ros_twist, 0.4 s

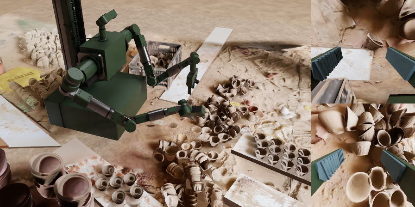R 596 116 98, 25 61 -75, 95 1 32, 73. L 475 395 128, 0 0 -100, -2 -100 0, 86. Camera 873 -1470 1294, -28 78 -56, 94 34 0

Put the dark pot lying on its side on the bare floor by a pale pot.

right_twist: {linear: {x: 0.005, y: 0.023, z: -0.011}, angular: {x: -0.01, y: -0.01, z: 0.07}}
right_gripper: {position: 0.071}
left_twist: {linear: {x: 0.000, y: 0.000, z: 0.000}, angular: {x: 0.00, y: 0.00, z: 0.00}}
left_gripper: {position: 0.086}
